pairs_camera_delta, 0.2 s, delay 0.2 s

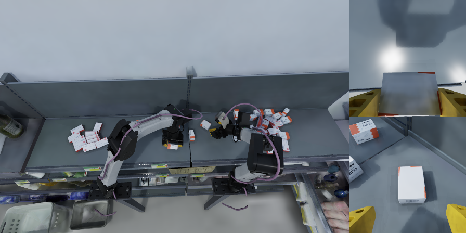R 227 55 1022, -64 -13 76, 62 -67 41, 70. L -10 150 952, -1 68 73, 100 4 -3, 52. Camera 953, -1 -54 -84

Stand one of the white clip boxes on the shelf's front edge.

R: position x=+0 y=+0 z=+0 grip=-1 | L: position x=+4 y=+35 z=-14 rotation rx=-23.7 ry=-2.3 rz=-4.0 grip=-41
